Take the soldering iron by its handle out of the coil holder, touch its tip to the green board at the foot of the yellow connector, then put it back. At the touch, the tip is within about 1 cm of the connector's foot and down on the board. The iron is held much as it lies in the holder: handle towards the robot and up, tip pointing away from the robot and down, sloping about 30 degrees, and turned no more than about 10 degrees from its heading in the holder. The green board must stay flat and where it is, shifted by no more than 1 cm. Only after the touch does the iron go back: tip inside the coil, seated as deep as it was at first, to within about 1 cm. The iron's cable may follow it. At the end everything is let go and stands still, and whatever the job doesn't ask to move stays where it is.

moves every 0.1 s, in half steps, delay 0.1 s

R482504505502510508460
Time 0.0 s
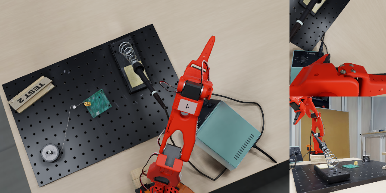C576 R528715316512591539461540417113

R460512508499518516460
R428524510500532528460
R402534510496544538460
R394540500492544539466
R397542492490544535479
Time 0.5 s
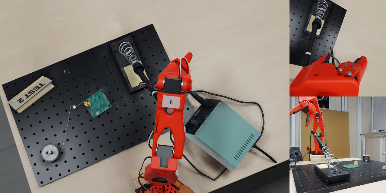C576 R517718319504592540432532434060

R427540486489528523493
R455534486491514513500
R479520489494506504500
R491508490
R496504492
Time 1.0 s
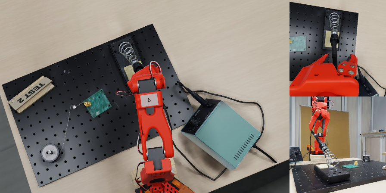C576 R501726318495593536413514452040

R496506492
R498504494
R496504494
R496502494
R500502496
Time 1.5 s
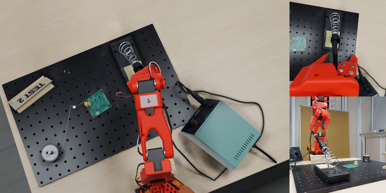C576 R501726318495593536414514451040

hold
hold
R500516500
R498532502
R498542502
R500544500498498500500
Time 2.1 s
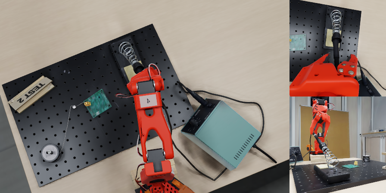C576 R501730318495594535414514451040

R508536504498496498500
R519528509502496496500
R514516507
R508510500
R506506500
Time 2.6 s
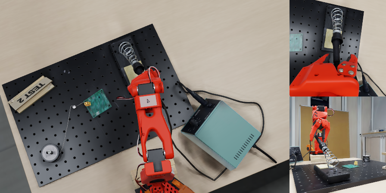C576 R501736319495593537416516448040

R506506500
R506504500
R506504502
R504504502
hold
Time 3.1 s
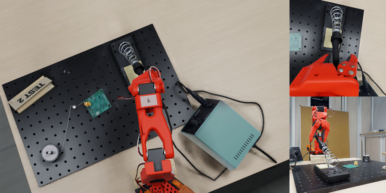C576 R501737319495593537416516449040

hold
hold
R500500500500500500461
R500500500498500500461
R500500500500500500473
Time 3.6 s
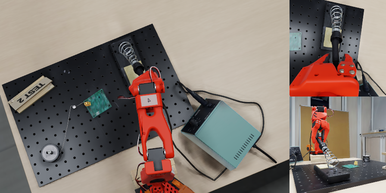C576 R502737319495593536415516449020

R498500500500500500488
R500500500498500500488
R500500500500500500488
R506490494
R511480485500498498490
R515476479
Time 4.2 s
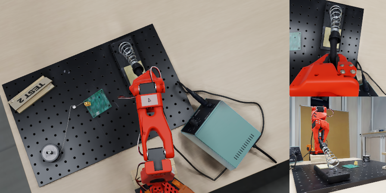C576 R502737319496593536416516448013

R517472475500500498490
R517468473
R516466471500500498490
R518462469502498496490
R520458467
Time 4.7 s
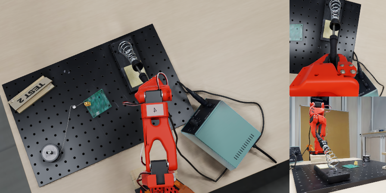C576 R506730312498594534417517447013

R518466471504500498490
R515476477504500498490
R507488486
R504494494
R502496498
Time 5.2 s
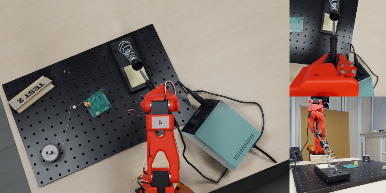C576 R509725307499594535418519446013

R500496498
R500494498
R502494498
hold
hold
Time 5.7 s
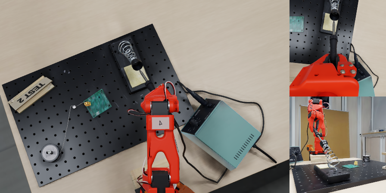C576 R509724307499594535418519446013

hold
hold
R485498489498502504490
R471498478496506508490
R443504479493510514490
R419512485489510517490
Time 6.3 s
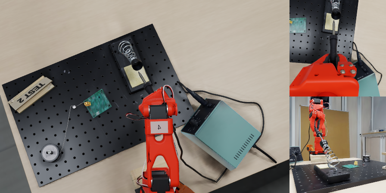C576 R506724304498594534414516451013

R407526483487508517490
R403540479485508515490
R410544463489508515490
R419542446491508517490
R442544437493506514490
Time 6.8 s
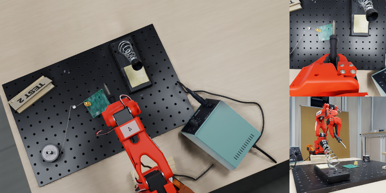C576 R484731297486596525408496460013

R458544432493506512490
R479546453492502506490
R491542478496498500490
R498524492
R498510494
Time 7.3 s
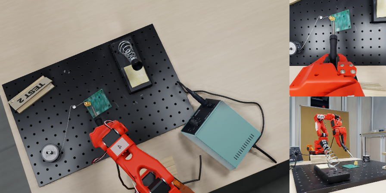C576 R477741287480596521407488464013

R498504496
R498504496
R496504496
R496504496
hold
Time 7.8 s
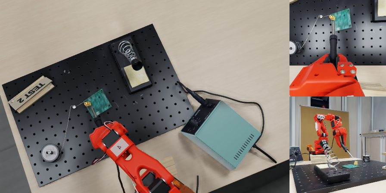C576 R477742287479596521407488464013

hold
hold
hold
R500516502
R500530502502500502490
R502534500502500502490
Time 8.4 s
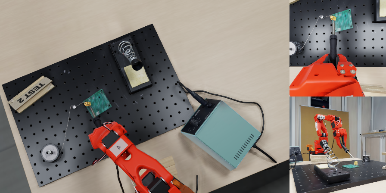C576 R476744287478595522408487464013

R502530502502500502490
R502522504
R502516504
R502512504
R502510502500498498490
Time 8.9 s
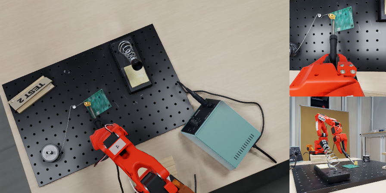C576 R476749288477594524408486463013

R502508498
R504508496500500500490
R504506498
R506504498
R506504498
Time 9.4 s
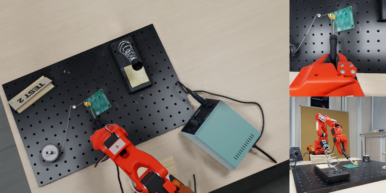C576 R476751288476594524408486463013

R506504498
R506504498
R504502498
R504502498
R504502498
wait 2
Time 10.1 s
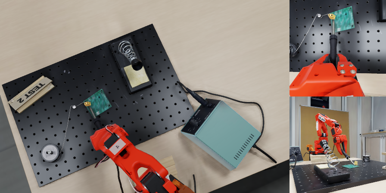C576 R476751288476594525408486463013

hold
R506486500
R514470499502498500490
R517454515512496501490
R514440535520496507490
R523440555520494499490
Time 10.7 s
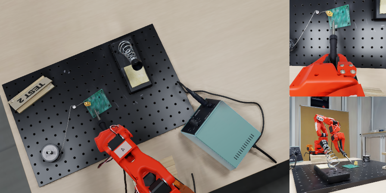C576 R480747287478595524409489460013

R526438573520492493490
R544436566517492487490
R559432551515490483490
R572432534517490483490
R579438520517488481490
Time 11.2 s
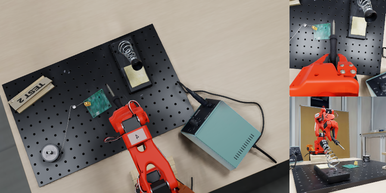C576 R491733299487594532414505450013

R583448519523486479490
R582452527529484476490
R558476531519492483490
R532492534514498491490
R510500531508498498490
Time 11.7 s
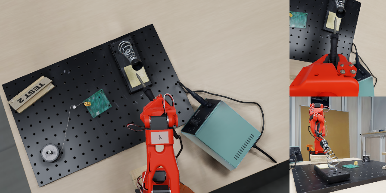C576 R509726303499591541422525442013

R498500528506502502490
R497494520506502502490
R499488512508500500490
R501486510508498500490
R501486510508500500490
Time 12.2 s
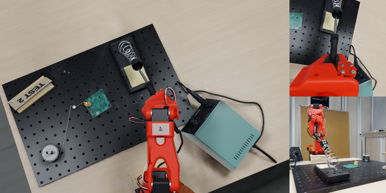C576 R510728306500592540422524443013

R499486510508500500490
R499486510508498500490
R500490506506500500490
R500494504
R500496504
hold
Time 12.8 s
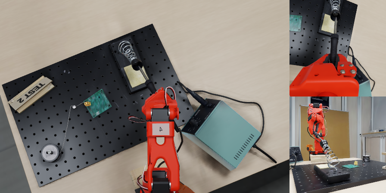C576 R509727307500591542422526443013

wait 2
R498504504498500500490
R494508504496502502490
R494510506496502502490
R494512506496502502490
R494510504
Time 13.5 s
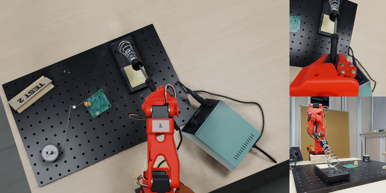C576 R509728308500591541421525444013

R494508504496502502490
R492510506496502502490
R492508504
R494508504496500502490
R492510508
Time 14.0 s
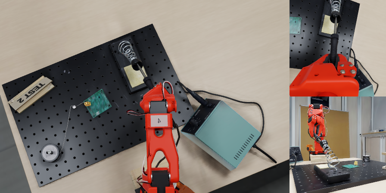C576 R508730310499592538420522444013

R492508508
R494508504496502502490
R494506506494502502490
R494506504492500500490
R496502500490500501490
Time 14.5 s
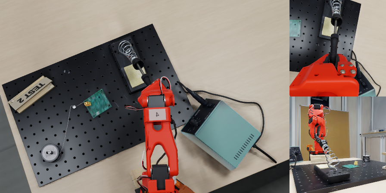C576 R507732312498593536419520444013

R498502502490500501490
R496502504492500500490
R496504504492500500490
R496502504492500500490
R496500504494500500490
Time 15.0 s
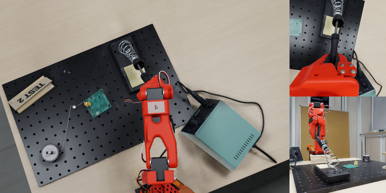C576 R506732313498596529420516443013

R496500504494500500490
R496500506494500500490
R498500508494500500490
R496500508494500500490
R497500510496500500490
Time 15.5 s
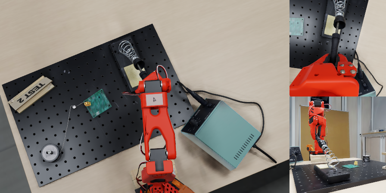C576 R506733314498597522420512441014

R497502512496500500490
R495502516498498500490
R497500512
R500500500500500500490
hold
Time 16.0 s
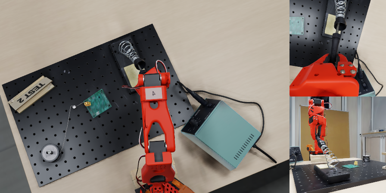C576 R505733315499599517420509441014

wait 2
R498504506
R495508510498502500490
R493510512
R500500500
R500500500
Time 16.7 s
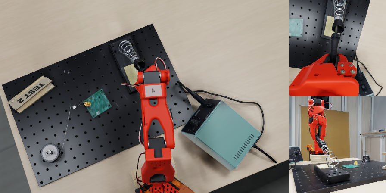C576 R505733317499598517420510440014

R498506500
hold
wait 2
R504494496500504500490
R508482494502506500490
R508482492500506500490
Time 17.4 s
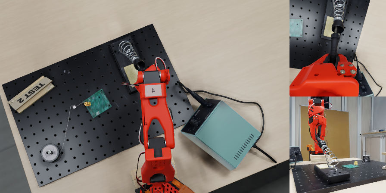C576 R505733317499598518420510440013

R506488492496506500490
R506486492496506500490
R506484492496506500490
R504490494496506500490
R502496496
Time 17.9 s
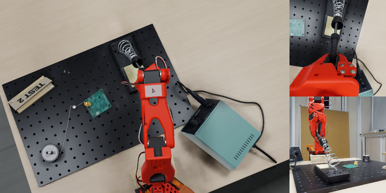C576 R505730316499599517419509442013

R504498496
R504500496
R504500496
R502498496
R502498496
hold
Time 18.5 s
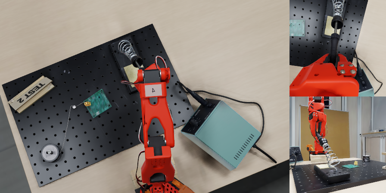C576 R505730316499599516418508443013

hold
R504508494500496500490
R505516490502492498490
R505518488502494498490
R505518488500494498490
R504512492
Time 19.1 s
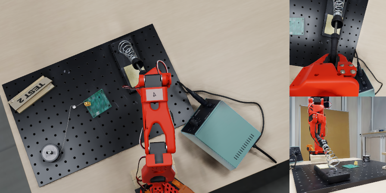C576 R506731314499598519420510442013

R502508494
R502506496
R502506496
R502506496
R502506496
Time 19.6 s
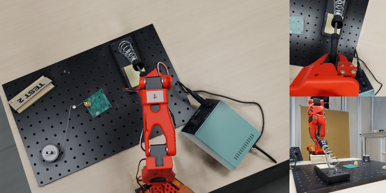C576 R506732314499598519420511441013

R500504496
hold
hold
hold
hold
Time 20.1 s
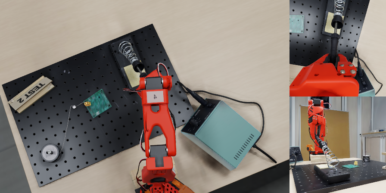C576 R506733314499598518420510440013

R496504502498500500490
R492508504494502500490
R492508506
R490508509
R491508511
R492508508
R493506510
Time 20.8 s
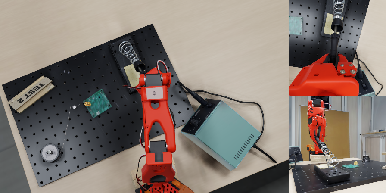C576 R506734315499598517420509441013

R493506512500502500490
R491508515502502502490
R491508513
R491508513502500500490
R491508511
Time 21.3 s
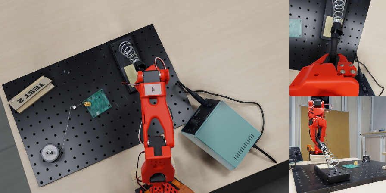C576 R505736317499599517420509441013

R491508511
R491508513504500502490
R493508510
R492506506
R494500504
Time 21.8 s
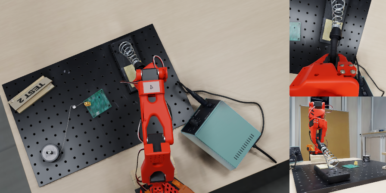C576 R504737319498598518420509441013

R494500504
R494500504
R494500504
R496500502
hold
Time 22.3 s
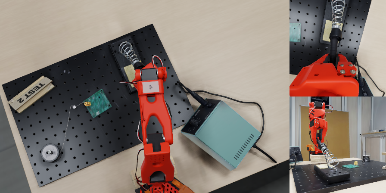C576 R504737319498598519419510441013

hold
R498500500500500500535
R498502500500500500535
R500500500500500500529
R500498500500500500511
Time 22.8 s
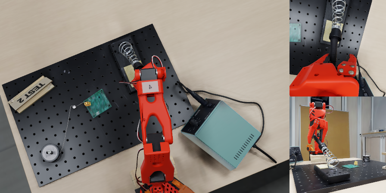C576 R503738319498598518419509441041

hold
hold
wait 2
R496484494
R493470490
R497456490
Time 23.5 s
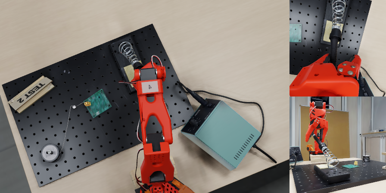C576 R503737319498598518419509442047

R502448492504498500500
R504446498514496501500
R506450500522494501500
R506456496518496501500
R506466494514498499500
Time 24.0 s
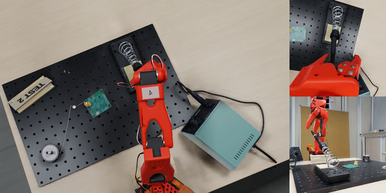C576 R503726318497597526420513441047

R504482496506498500500
R504492496
R504500498
R502500498
hold
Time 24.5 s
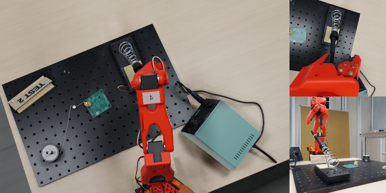C576 R503721317497595531421516441047

hold
hold
hold
R514498499500504500500
R528496500502510500500
R550494501504522500500
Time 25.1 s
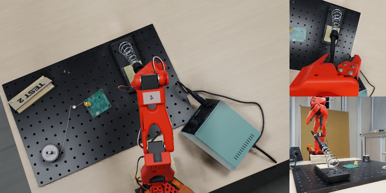C576 R504722317497595531421516442047

R564490500506528500500
R570490496506532500500
R570490492506532500500
R569490488504532500500
R567492484504532500500
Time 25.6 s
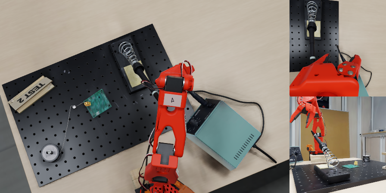C576 R518720317504594533410518460047

R551492487504524500500
R535494490504518500500
R518496495504510500500
R508496498
R504496500
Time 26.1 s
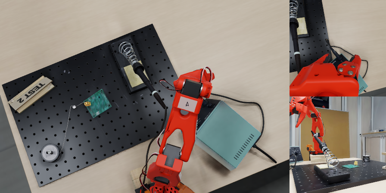C576 R529719314510594533405519477047

hold
hold
hold
hold
hold
hold
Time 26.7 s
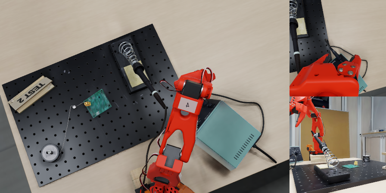C576 R529718313511594534404519477047

hold
hold
hold
hold
hold
